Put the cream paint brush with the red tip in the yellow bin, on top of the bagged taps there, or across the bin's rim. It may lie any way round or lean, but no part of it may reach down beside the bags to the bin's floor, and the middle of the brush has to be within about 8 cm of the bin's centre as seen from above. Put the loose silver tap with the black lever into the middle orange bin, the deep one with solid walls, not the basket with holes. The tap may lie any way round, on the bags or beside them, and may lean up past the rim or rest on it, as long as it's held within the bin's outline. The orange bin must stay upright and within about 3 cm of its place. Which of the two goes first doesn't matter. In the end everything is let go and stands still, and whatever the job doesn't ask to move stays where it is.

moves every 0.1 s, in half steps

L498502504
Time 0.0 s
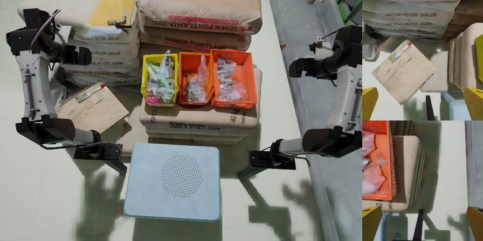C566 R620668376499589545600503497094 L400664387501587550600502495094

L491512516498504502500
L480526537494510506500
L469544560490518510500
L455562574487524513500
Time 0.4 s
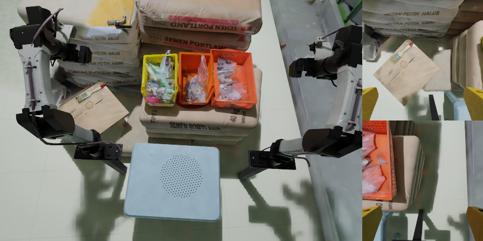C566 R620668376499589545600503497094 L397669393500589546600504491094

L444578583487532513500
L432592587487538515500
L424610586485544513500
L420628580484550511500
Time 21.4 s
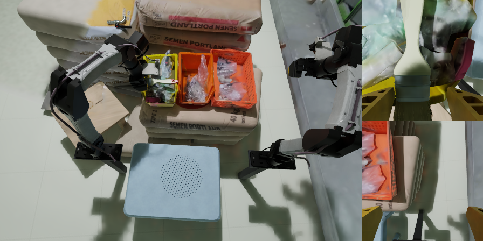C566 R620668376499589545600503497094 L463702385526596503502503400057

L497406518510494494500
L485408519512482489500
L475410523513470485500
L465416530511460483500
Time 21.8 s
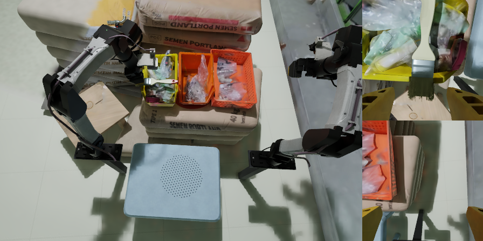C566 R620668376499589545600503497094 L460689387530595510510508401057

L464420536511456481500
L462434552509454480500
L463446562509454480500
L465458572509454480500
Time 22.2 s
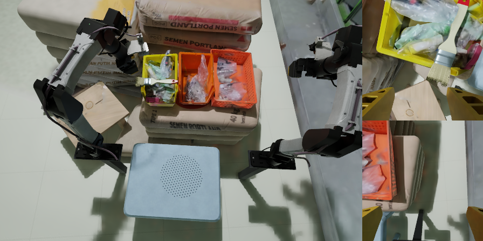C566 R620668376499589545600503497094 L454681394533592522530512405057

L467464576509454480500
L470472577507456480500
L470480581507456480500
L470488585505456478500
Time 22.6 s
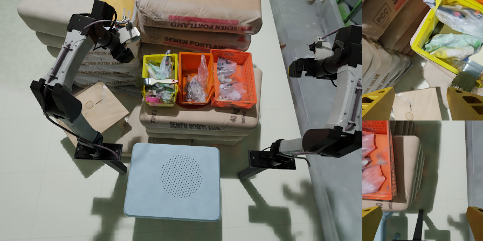C566 R620668376499589545600503497094 L447675407534585539553516417057

L470498587503454480500
L470502589501454480500
L470500589503454480500
L466500590503452480500
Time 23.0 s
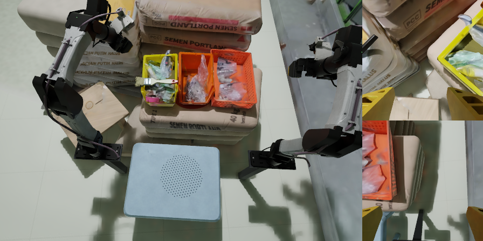C566 R620668376499589545600503497094 L442675420533580550571514431057

L462502590503452480500
L460502592505450482500
L458502592505450482500
L469504566501462486500
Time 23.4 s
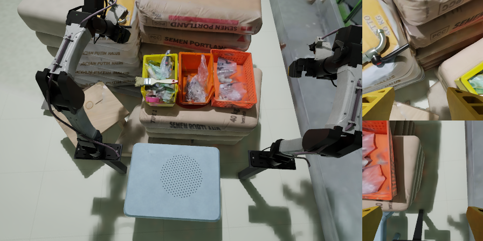C566 R620668376499589545600503497094 L437674432528575560585510448057

L471504561499466488500
L471502561501468488500
L471500565503468488500
L474506549502474492500
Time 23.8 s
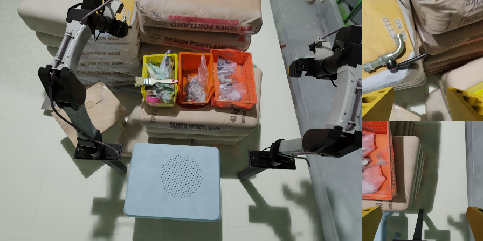C566 R620668376499589545600503497094 L434674439524572565591506459057

L478506545502476492500
L480502543502478494500
L480504543502478494500
L480506541502480494500
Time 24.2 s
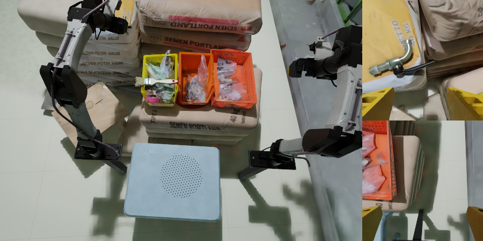C566 R620668376499589545600503497094 L433673443522571567594503466057

L480506539502482494500
L480504539502482496500
L482504537502482496500
L484506537502484496500
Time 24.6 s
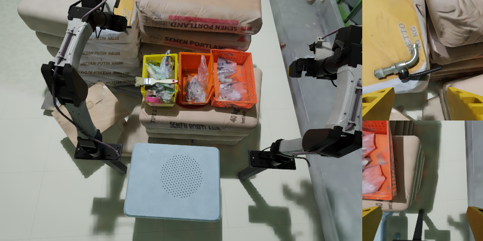C566 R620668376499589545600503497094 L431673446520570569596502471057

L485506531502486496500
L487506527500488498500
L487506523500490498500
L489508521500492500500
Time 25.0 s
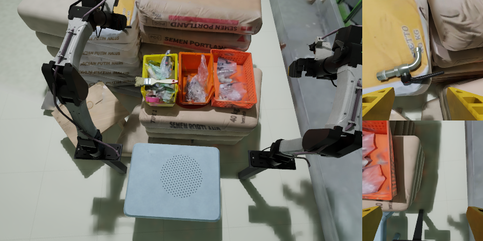C566 R620668376499589545600503497094 L431673447519569570596501473057

L489510519500492500500
L489510519500492500500
L491512518498494498500
L491512516498494498500
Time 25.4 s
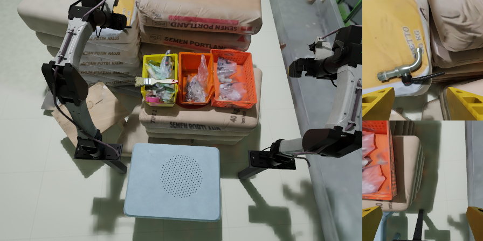C566 R620668376499589545600503497094 L431673447518569570596501473057

L491512516498494498500
L491512516498494500500
L491512516498492500500
L491512516498492500500
L491512516498494500500
L493512516498494498500
L498524540496492500491
L503536564494490500491
L508550578492490500487
L507558574490490500491
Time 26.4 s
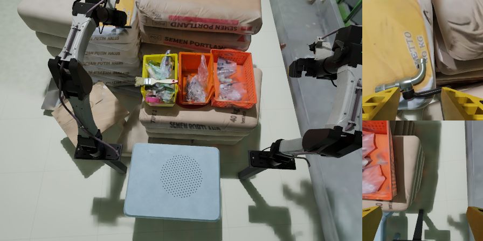C566 R620668376499589545600503497094 L431676455517570569597501475042

L503544554494490500495
L504532546498492500500
L506524540500492500500
L506524536500494500500
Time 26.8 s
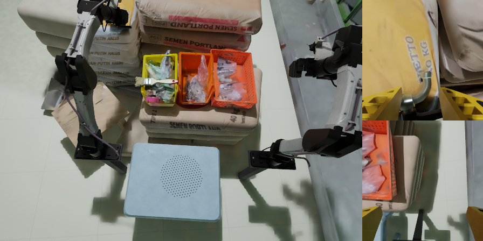C566 R620668376499589545600503497094 L431680461516570569597501477040

L505534530496494500500
L507534528496496500500
L507530526
L509530526
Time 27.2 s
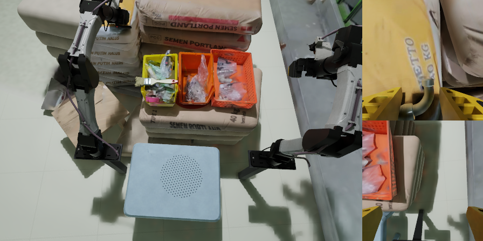C566 R620668376499589545600503497094 L432682464515571569597501477040

L509530526
L507528522
L507528518
L509526518
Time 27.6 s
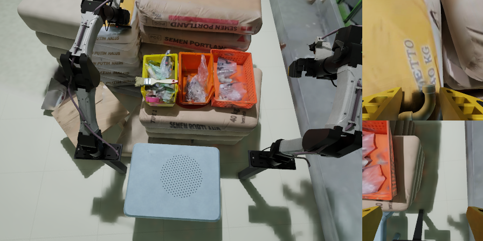C566 R620668376499589545600503497094 L432683465515571569597501477040

L507524516
L507524514
L507524512
L507522512
L507524512
L507524512
L507524512
L507524512
L507524512
L507524512
L507524512
L507524512
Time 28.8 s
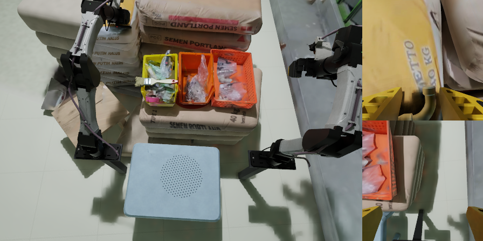C566 R620668376499589545600503497094 L432684466515571569597501478040

L507524512
L506520510
L504510506
L502502504
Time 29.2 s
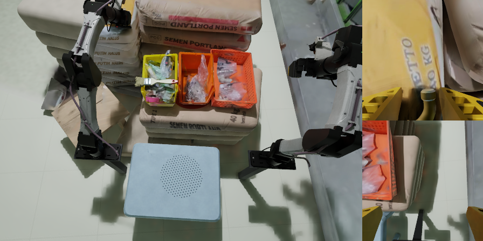C566 R620668376499589545600503497094 L433686467514572568598501478040

L502502504
L502502504
L502502504
L502502504
L502502504
L502502504
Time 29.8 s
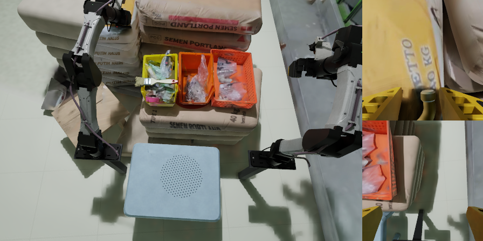C566 R620668376499589545600503497094 L433686467514572568598501479040

L500502504
L500504502
L500504502
L500506502
L504506502
L508508502
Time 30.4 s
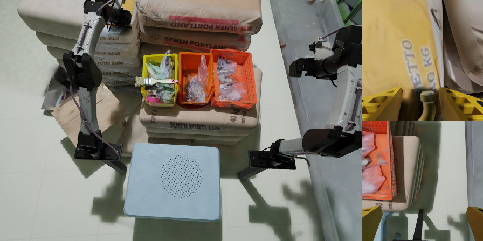C566 R620668376499589545600503497094 L433686467514571569598501479040

L512508501
L514508501
L506508502
L498508502
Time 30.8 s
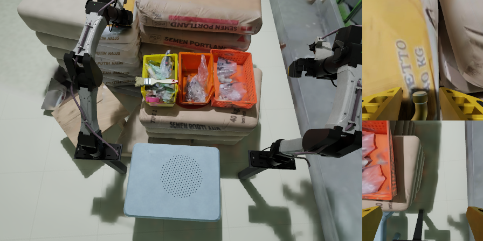C566 R620668376499589545600503497094 L435686467514571568598501478040

L494508502500498500460
L494508502500498500460
L496512498496498500481
L498516496494498498481
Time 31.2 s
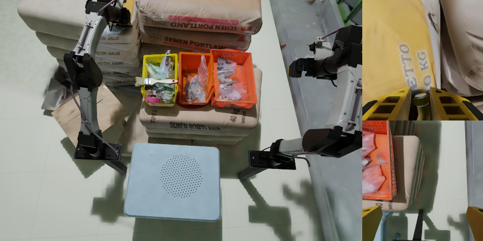C566 R620668376499589545600503497094 L434685468513570570598502479019

L498514496496500498481
L498492492
L497472486
L497446476
L497422478508500498490
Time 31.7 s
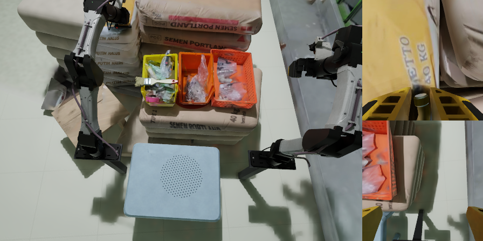C566 R620668376499589545600503497094 L434683464513574566598502480019

L498414464510500498490
L498416448506500498490
L498416424
L498404412512500497490
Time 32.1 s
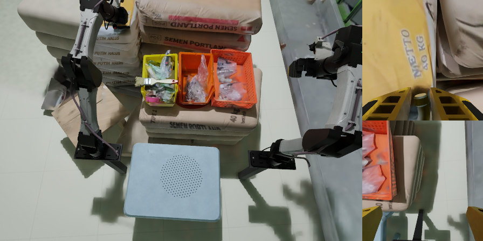C566 R620668376499589545600503497094 L433679457513576564598501479019

L497414400514500497490
L497434398512500497490
L497462400506498498490
L497478402
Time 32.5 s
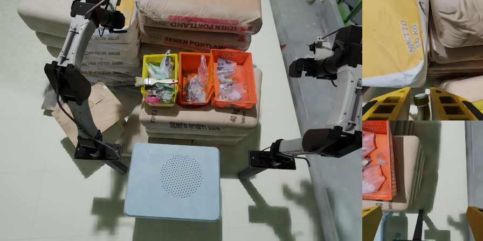C566 R620668376499589545600503497094 L434671442514573567598501479019

L508482406
L516476407506498500490
L532472414508506500490
L540472420508510500490
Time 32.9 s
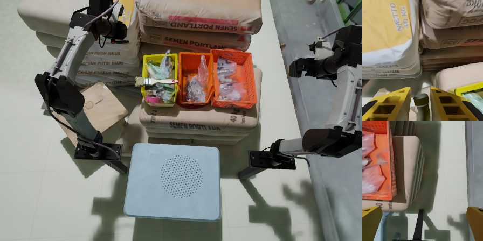C566 R620668376499589545600503497094 L437671430515574566597501477019

L553478431508516498490
L559482441506518498490
L566484449504520498490
L570486451504522498490
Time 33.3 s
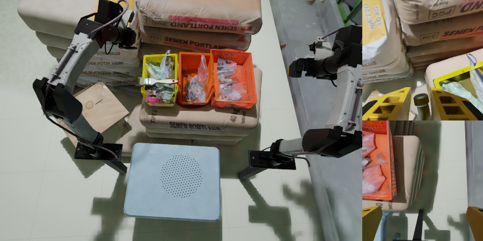C566 R620668376499589545600503497094 L450670421523573564594501465019

L570486451504522498490
L570486451504522498490
L564482453506522498490
L554482457504518498490
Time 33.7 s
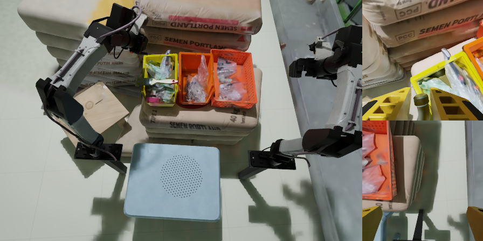C566 R620668376499589545600503497094 L463671414531573561589501454019

L542482466504516498490
L525482477506510498490
L519482479506508498490
L519482481504508498490
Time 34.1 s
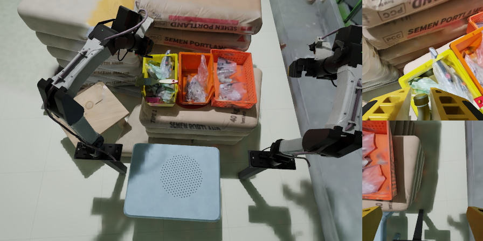C566 R620668376499589545600503497094 L468671411534573559586501449019

L521482481504508498490
L517482485504508498490
L515482487504508498490
L515482487504508496490
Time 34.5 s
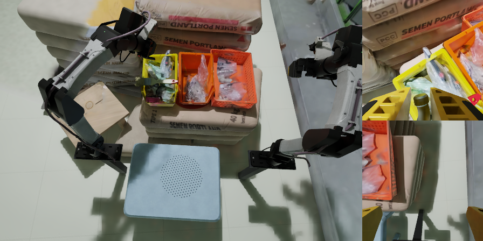C566 R620668376499589545600503497094 L471671409536573558584501446019

L517482487506508498490
L518482489506508498490
L512482491504506498490
L506482496504504498490
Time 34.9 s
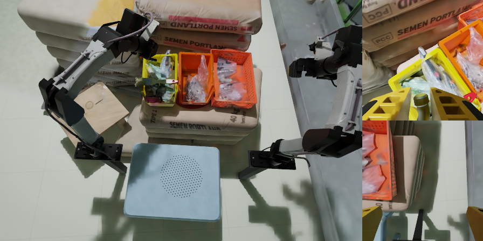C566 R620668376499589545600503497094 L473671408537573557583501444019

L504482498506504498490
L504482498506502498490
L504482498506502498490
L504482498504502498490
L502482498504502496490
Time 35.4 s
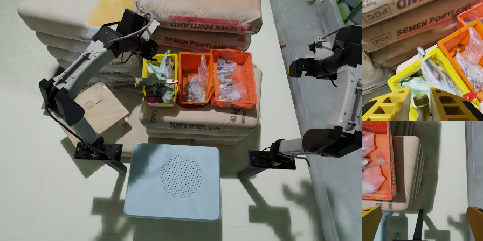C566 R620668376499589545600503497094 L474671407538573557583501444019

L502482500504502496490
L502482500504502498490
L502482500506502498490
L502482500506502498490
L502482500504502498490
L502482500504502496490
L525488487504516502490
L549496472504528506490
L570502463505540512490
L576508458505546514490
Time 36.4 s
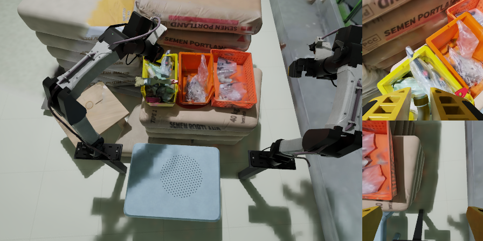C566 R620668376499589545600503497094 L481673403541575552576504435019

L576508462507546512490
L574510463507548512490
L574510465505548512490
L577514466505550514490
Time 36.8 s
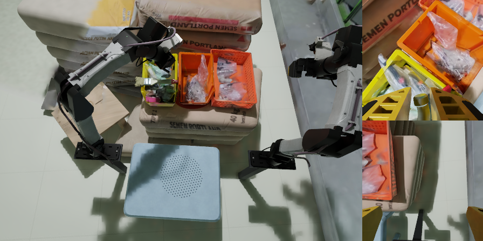C566 R620668376499589545600503497094 L491677398544579543561509421019

L577516468507550512490
L577520468507550512490
L575522470505550512490
L575522472505550512490
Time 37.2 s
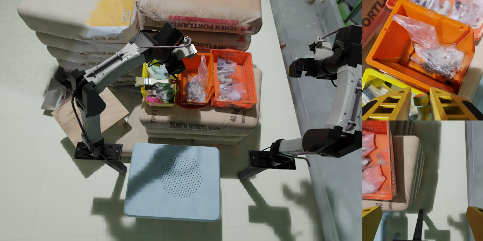C566 R620668376499589545600503497094 L504684393546584531538513408019

L551510482504536506490
L545508484504534504490
L541504486504532504490
L547506488504532502490
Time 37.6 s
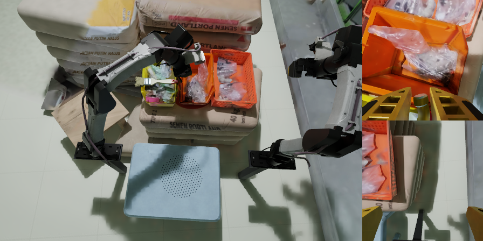C566 R620668376499589545600503497094 L512688391545586524523515404019

L535506486504526502490
L530506489502524500490
L526500491502522500490
L528498493502520498490
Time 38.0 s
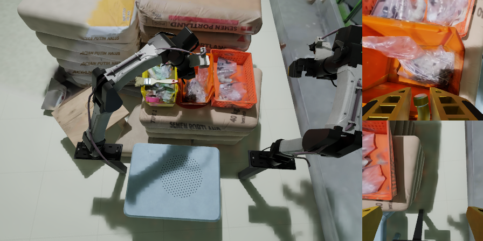C566 R620668376499589545600503497094 L515691390545587520515515402019

L526500491502520500490
L524500489502518500490
L522498491502518498490
L522498491502516498490
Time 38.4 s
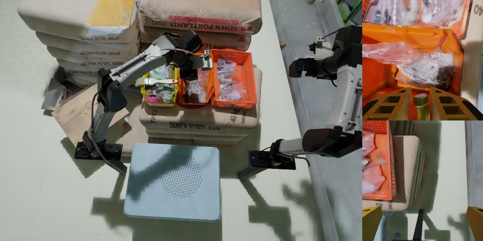C566 R620668376499589545600503497094 L518694390544588518508516402019

L520496491500516498490
L516494491500512498490
L512492493502510496490
L508488494502508496490
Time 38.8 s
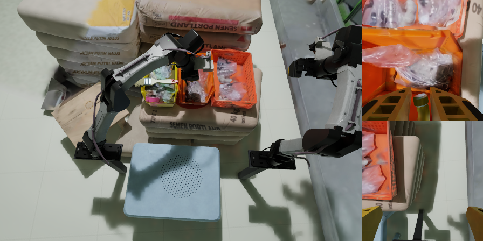C566 R620668376499589545600503497094 L519695390543589516505516401019

L506488494502508496490
L508488494500508496490
L508488494500508496490
L508488494500506496490
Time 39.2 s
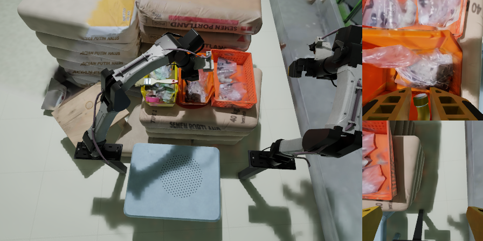C566 R620668376499589545600503497094 L520694390544589516504516401019

L506490494500506496490
L506490494500506496490
L506490494500506496490
L506492494500506496490
L506492494500506496490
L506492494500506496490
L506492494500506496490
L506492494500506496490
L506492494500506496490
L504492496
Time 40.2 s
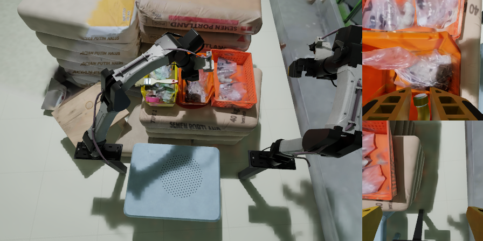C566 R620668376499589545600503497094 L520694389544588515503516401019

L502492498
L502494498
L502494500
L500494500
L500494500
L500494500
L500494498
L500494500
L500494500
L500494498
L508520500
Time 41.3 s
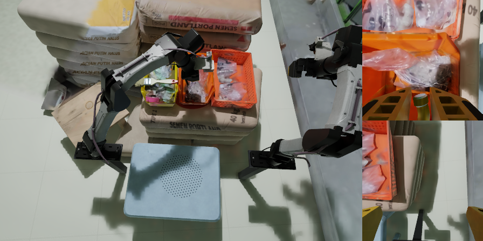C566 R620668376499589545600503497094 L521694389546588515502516401019

L514546499502500500490
L512574493
L508578490500500506490
L506572494
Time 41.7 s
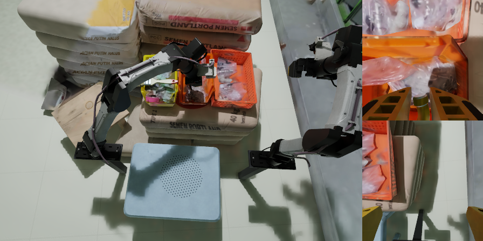C566 R620668376499589545600503497094 L525706389547587515500517401019

L500564496
L494546498502496504490
L490538498502496504490
L488536501502496504490
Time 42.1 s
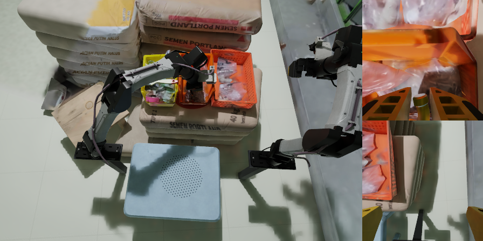C566 R620668376499589545600503497094 L527715389547587515499518402019

L488534499500496504490
L488528499500496504490
L488522501
L488522499
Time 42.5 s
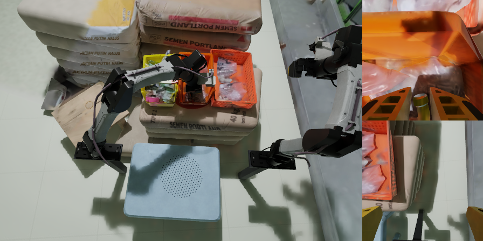C566 R620668376499589545600503497094 L526719389547587515499517402019

L488522499
L488522499500496504490
L488522499500496504490
L490520500500496504490
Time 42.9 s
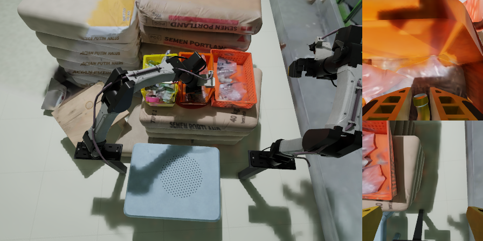C566 R620668376499589545600503497094 L526722389547587515499518402019

L488516501500496504490
L490512500500496504490
L488512499500496506490
L488512499500496504490
L488512499500496504490
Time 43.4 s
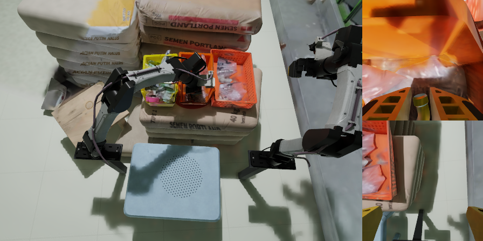C566 R620668376499589545600503497094 L526722389547587515499518402019

L488510499500496504490
L488506501500496504490
L490506500500496504490
L490506500500496504490
L490506500500496504490
L490506500500496504490
L490506500500496504490
L490506498
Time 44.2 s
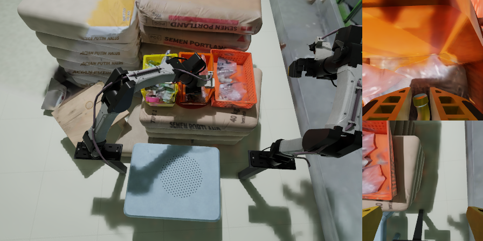C566 R620668376499589545600503497094 L526723389546587516500518402019

L492504498
L494500498
L496498498
L496498498
L498498498
L498496498
L498496498
L498496498
L498496498
L498496500
L498496500
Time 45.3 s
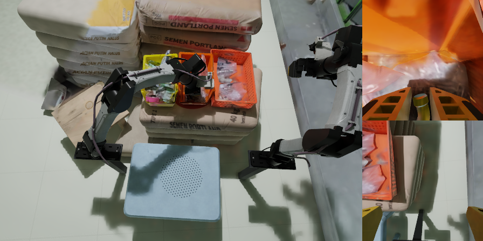C566 R620668376499589545600503497094 L525724389545588516500518402019

L498496500
L498496500
L498496500500498500517
L498496500500498500517
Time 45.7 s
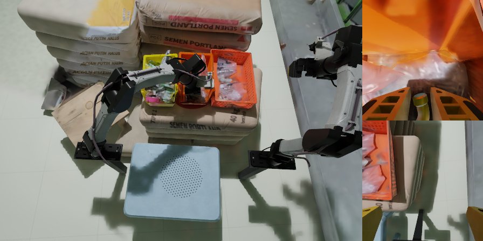C566 R620668376499589545600503497094 L525724389545588516500518402027

L500496500500498500514
L500496500
L500496498
L500494500
